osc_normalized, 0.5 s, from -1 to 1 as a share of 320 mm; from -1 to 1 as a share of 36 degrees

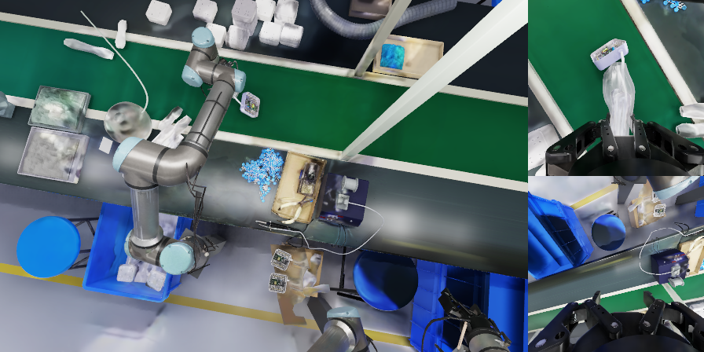R 374 -442 428, 48 1 -87, -1 100 1, 88. L 726 676 114, 0 0 -100, -98 21 0, 40. Camera 271 163 1338, 14 9 -99, 50 -87 0

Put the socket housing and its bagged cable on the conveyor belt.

[0.000, 0.000, 0.000, 0.000, 0.000, 0.000, -1.00, -0.002, 0.030, -0.084, 0.000, 0.000, 0.000, 1.00]
